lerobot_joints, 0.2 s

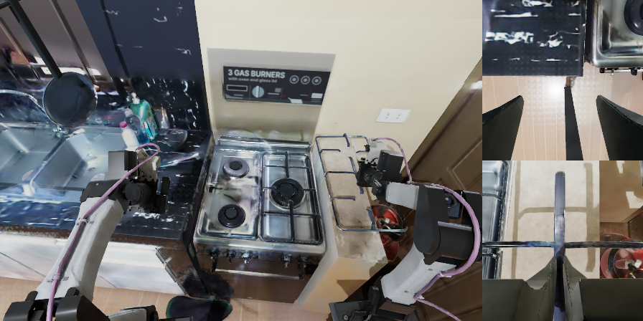R joints -17 97 48 17 -8 -4, 435 -415 89, 85 -10 -52, -13 -99 -1, 6. L joints 0 74 67 -49 6 9, 306 301 189, 56 -9 -82, -17 -98 -1, 75. Camera -114 51 821, 67 -3 -74, -8 -100 -3
{"right_j1.pos": -16.6, "right_j2.pos": 97.0, "right_j3.pos": 48.4, "right_j4.pos": 17.0, "right_j5.pos": -8.2, "right_j6.pos": -4.3, "right_grip.pos": 7, "left_j1.pos": 0.4, "left_j2.pos": 74.3, "left_j3.pos": 67.0, "left_j4.pos": -48.5, "left_j5.pos": 5.7, "left_j6.pos": 8.9, "left_grip.pos": 87}

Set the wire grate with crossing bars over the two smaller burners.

{"right_j1.pos": -6.3, "right_j2.pos": 87.2, "right_j3.pos": 46.7, "right_j4.pos": 15.7, "right_j5.pos": 1.4, "right_j6.pos": 1.8, "right_grip.pos": 0, "left_j1.pos": 0.4, "left_j2.pos": 74.3, "left_j3.pos": 67.0, "left_j4.pos": -48.5, "left_j5.pos": 5.7, "left_j6.pos": 8.9, "left_grip.pos": 87}
